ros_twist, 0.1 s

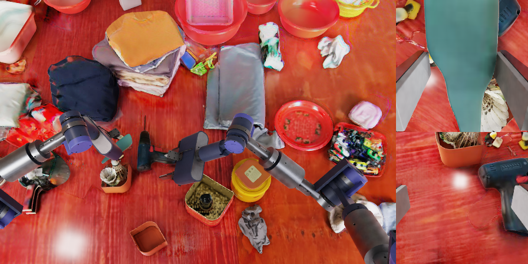R 429 80 203, 12 67 -73, 98 -19 -1, 74. L 521 265 153, 16 -18 -97, -76 -65 0, 45. Camera -20 -24 1284, 47 0 -88, -3 -100 -1

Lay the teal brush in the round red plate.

right_twist: {linear: {x: 0.002, y: 0.038, z: -0.011}, angular: {x: 0.27, y: -0.07, z: 0.00}}
right_gripper: {position: 0.074}
left_twist: {linear: {x: -0.069, y: -0.070, z: 0.021}, angular: {x: 0.04, y: -0.01, z: -1.24}}
left_gripper: {position: 0.040}
